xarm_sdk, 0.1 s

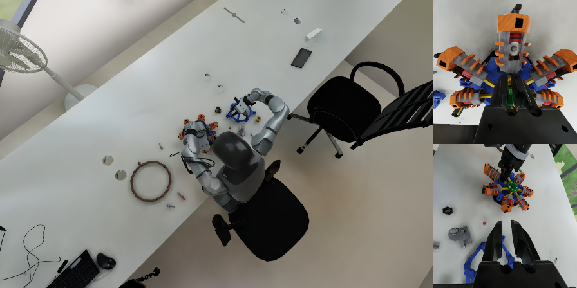R 257 -212 148, 24 74 -63, 93 2 38, 13. L 280 -7 59, -1 3 -100, 38 92 2, 7. Camera -76 196 1235, 23 -20 -95, -68 -74 -1
right.set_servo_cartesian([257.1, -211.8, 147.9, 149.3, -42.7, 113.3])
right.set_gripper_position(137)
left.set_servo_cartesian([279.7, -6.7, 59.0, 178.9, -1.1, 157.7])
left.set_gripper_position(68)

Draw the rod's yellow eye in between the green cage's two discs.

right.set_servo_cartesian([257.0, -211.9, 147.8, 149.3, -42.7, 113.2])
right.set_gripper_position(143)
left.set_servo_cartesian([282.0, -9.5, 59.3, 179.5, -0.4, 157.4])
left.set_gripper_position(0)
